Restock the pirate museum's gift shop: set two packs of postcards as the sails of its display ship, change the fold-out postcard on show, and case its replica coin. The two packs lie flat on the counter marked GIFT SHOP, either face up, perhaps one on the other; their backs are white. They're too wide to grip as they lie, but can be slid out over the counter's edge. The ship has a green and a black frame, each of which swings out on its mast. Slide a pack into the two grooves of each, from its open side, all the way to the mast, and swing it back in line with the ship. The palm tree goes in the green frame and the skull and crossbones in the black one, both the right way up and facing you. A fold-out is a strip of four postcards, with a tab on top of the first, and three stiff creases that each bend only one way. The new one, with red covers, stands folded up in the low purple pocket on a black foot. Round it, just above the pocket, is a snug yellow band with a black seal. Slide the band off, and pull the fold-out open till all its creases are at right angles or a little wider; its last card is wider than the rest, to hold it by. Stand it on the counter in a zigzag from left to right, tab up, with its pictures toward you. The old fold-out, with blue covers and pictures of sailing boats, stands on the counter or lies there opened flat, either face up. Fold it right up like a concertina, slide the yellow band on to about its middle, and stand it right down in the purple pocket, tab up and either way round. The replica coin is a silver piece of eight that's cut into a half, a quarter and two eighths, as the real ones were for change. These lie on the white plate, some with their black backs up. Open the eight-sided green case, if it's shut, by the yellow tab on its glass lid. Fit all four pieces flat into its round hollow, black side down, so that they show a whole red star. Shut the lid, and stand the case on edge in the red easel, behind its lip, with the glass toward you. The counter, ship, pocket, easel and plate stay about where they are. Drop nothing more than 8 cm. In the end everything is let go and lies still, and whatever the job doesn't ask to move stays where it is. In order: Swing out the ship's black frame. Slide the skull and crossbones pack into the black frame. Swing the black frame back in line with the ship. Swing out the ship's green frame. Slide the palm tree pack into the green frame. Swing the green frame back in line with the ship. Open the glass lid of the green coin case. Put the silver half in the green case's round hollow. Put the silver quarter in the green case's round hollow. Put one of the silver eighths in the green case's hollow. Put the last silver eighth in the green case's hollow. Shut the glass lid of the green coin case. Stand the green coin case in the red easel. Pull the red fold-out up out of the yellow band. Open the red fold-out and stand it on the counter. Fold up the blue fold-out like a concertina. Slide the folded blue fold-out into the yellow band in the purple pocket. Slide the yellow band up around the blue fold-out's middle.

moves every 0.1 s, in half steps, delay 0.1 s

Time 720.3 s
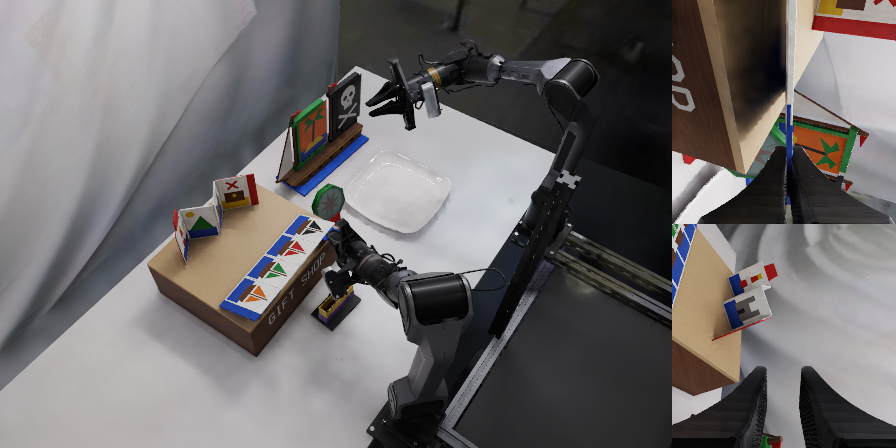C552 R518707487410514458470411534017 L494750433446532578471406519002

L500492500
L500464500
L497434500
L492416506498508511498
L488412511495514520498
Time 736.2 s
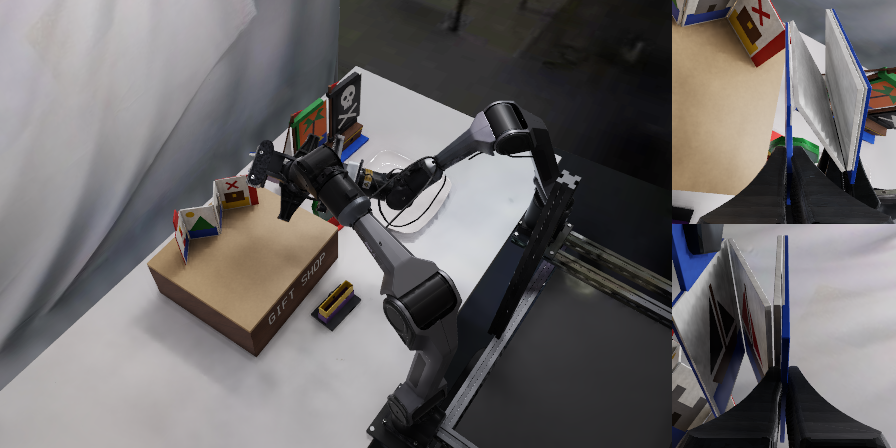C552 R477713453405469509526444578002 L474706435474576560531448580003

R497508479510500498498 L501474517518494495498
R498506482513500498498 L502478515515498498498
R498508482513498498514 L502478515514498499498
R499508480513498498506 L502480513511498499498
R499508480508498497500 L503484511508500500498
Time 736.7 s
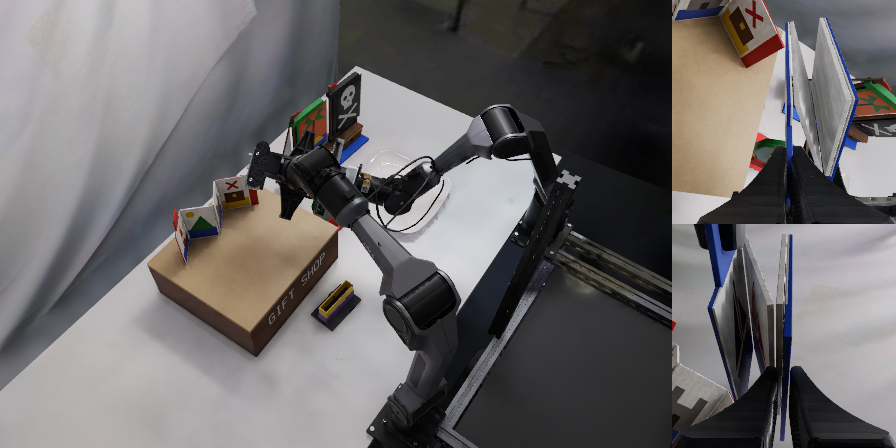C552 R476714452406468511528443577008 L473705436474573563526442577003

R501500487 L503490505
R501498490 L504492504
R501498493 L503494503
R501498493 L503496500
R500498494500498500520 L503496500
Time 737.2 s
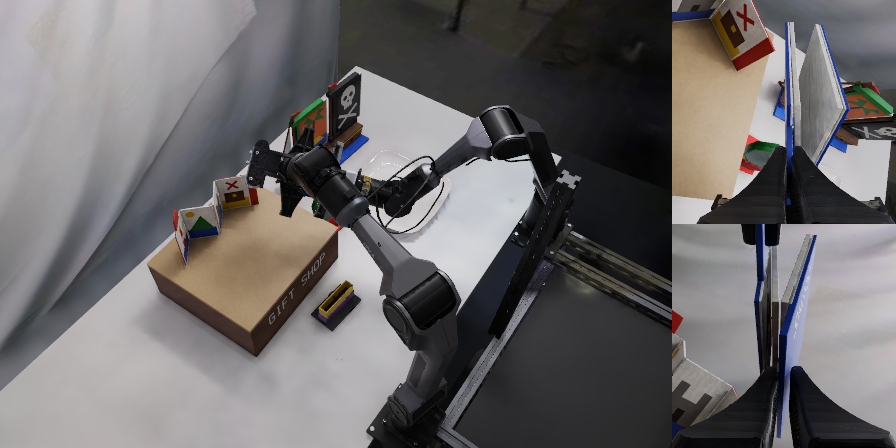C552 R476715451406469510528440575006 L473703437474572565525440576003

R500498497500498500520
R501496501500500500510
R500494508
R500494508
R500494508
R509490502497508495507
R515486495494514486507
